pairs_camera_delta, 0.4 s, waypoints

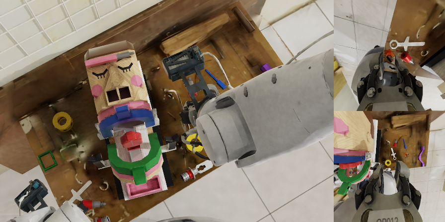R 62 -17 881, -16 -19 97, 92 -39 8, 31. L -229 255 1059, -15 11 98, 69 -70 18, 28. Camera 1114, 0 -26 -97

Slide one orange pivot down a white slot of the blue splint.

R: rotation rx=+0.0 ry=+0.1 rz=+0.1 grip=+1 | L: position x=-2 y=+0 z=+3 rotation rx=+0.0 ry=-0.2 rz=+0.1 grip=-1
